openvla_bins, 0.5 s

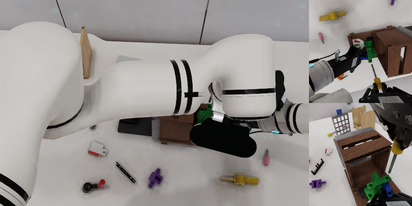R 145 32 794, -60 1 80, 50 -77 39, 9. L 127 -37 682, 8 -5 100, -96 -26 7, 14. Camera 776, 0 -46 -89

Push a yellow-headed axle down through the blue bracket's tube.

128 128 128 128 128 128 0 129 128 130 128 126 129 0
